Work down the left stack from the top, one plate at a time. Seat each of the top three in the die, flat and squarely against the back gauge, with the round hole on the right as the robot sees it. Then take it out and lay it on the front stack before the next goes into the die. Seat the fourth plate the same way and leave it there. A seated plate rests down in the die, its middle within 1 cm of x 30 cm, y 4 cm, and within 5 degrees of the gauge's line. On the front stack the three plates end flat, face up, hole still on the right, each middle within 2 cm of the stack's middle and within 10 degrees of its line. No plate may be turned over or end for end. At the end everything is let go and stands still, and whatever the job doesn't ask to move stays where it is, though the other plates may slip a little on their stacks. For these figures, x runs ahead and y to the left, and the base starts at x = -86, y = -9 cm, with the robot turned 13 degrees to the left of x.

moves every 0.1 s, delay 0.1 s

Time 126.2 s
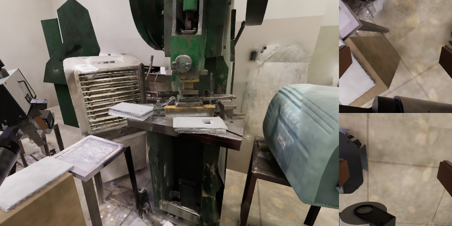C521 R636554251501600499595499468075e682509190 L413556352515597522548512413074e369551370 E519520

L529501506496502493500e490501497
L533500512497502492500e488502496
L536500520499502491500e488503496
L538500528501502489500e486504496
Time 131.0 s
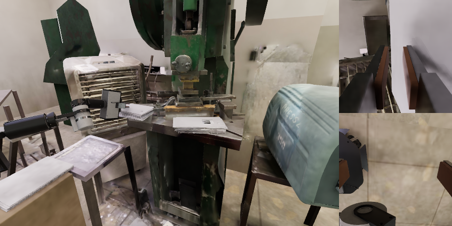C521 R636554251501600499595499468075e682509190 L441570469542530586486595474011e341569359 E519520

L495500491
L494500488
L493500487
L493500487
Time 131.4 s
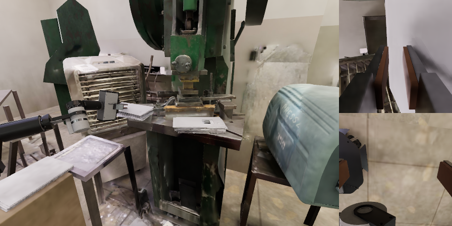C521 R636554251501600499595499468075e682509190 L439571465542530586486596474011e338569357 E519520

L495497491
L497493495
L493494492503500498500
L487498488505501497500
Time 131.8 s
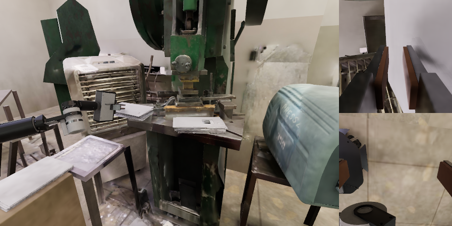C521 R636554251501600499595499468075e682509190 L436569461543527586487596476011e333571353 E519520

L478502482506501496500
L472501477508500495500
L477505483509500495500
L485507489509500495500
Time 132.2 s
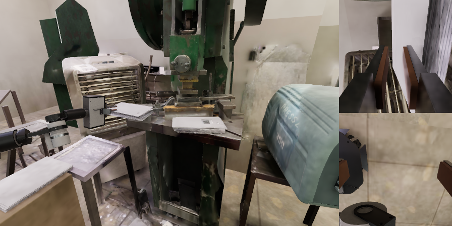C521 R636554251501600499595499468075e682509190 L426569452545513588494599489012e324580343 E519520

L492510494509500496500
L498512498509500497500
L499512500507499497500
L499510500506500497500
